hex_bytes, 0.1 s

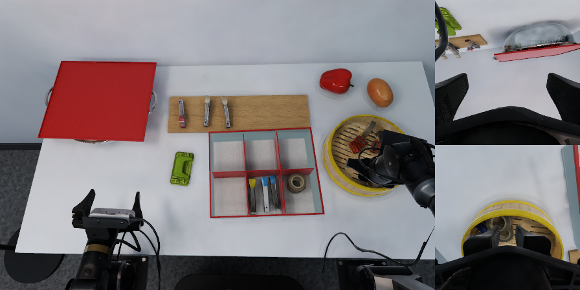R 339 759 223, 13 98 13, -93 7 36, 25. L -282 709 168, -1 37 93, -99 -12 4, 100. Camera 854, -5 92 38, 100 5 0

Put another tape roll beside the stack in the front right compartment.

8037FC800800800800C12800800800800800800000
